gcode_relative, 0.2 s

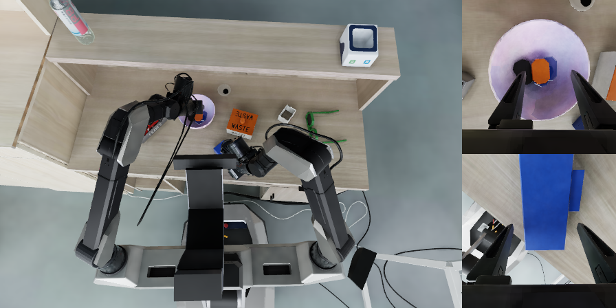R 285 -74 51, 27 22 -94, 64 -77 0, 79. L 508 89 102, 46 -21 -86, -13 -98 18, 55. Camera 30 -49 1002, 30 0 -95, -2 -100 -1

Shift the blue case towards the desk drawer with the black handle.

T1 G91 G1 X3.0 Y2.4 Z-7.9 A-0.1 B0.1 C-0.1 S80.3
T2 G91 G1 X0.0 Y0.0 Z0.0 A0.0 B0.0 C0.0 S55.1
